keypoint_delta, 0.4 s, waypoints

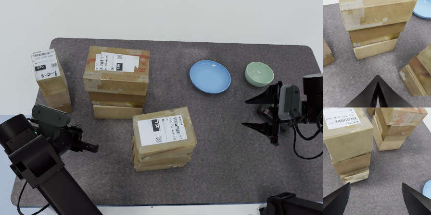R 304 566 365, -72 62 31, 22 -22 95, 64. L -149 602 310, 25 62 74, 96 -4 -29, 0. Camera 911, 9 84 54, 99 -11 0

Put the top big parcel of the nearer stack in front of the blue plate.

R458512525507496449455491442 L520505499550490477554490487
